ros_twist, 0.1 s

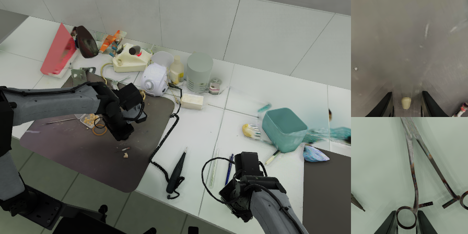R 240 -254 13, 0 2 -100, -45 -89 -1, 20. L 319 177 16, 0 0 -100, -48 -88 0, 27. Camera 101 -119 720, 45 18 -88, 38 -93 0

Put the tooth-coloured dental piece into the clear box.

right_twist: {linear: {x: 0.000, y: 0.000, z: 0.000}, angular: {x: 0.00, y: 0.00, z: 0.00}}
right_gripper: {position: 0.015}
left_twist: {linear: {x: 0.017, y: -0.012, z: 0.020}, angular: {x: -0.03, y: -0.08, z: 0.03}}
left_gripper: {position: 0.022}
